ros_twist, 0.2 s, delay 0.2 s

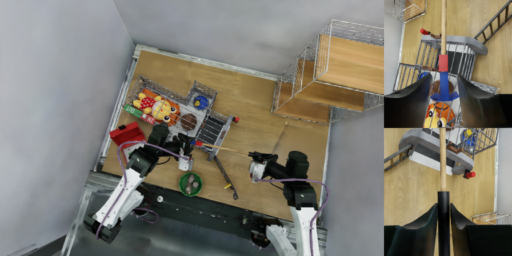R 291 -150 230, 31 75 -59, 87 2 49, 18. L 276 113 244, 28 -85 -44, -87 -3 -49, 41. Camera 172 93 1117, 19 4 -98, 23 -97 0

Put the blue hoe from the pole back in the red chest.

right_twist: {linear: {x: 0.000, y: 0.000, z: 0.000}, angular: {x: 0.00, y: 0.00, z: 0.00}}
right_gripper: {position: 0.000}
left_twist: {linear: {x: 0.009, y: -0.003, z: -0.025}, angular: {x: 0.00, y: 0.00, z: 0.00}}
left_gripper: {position: 0.042}
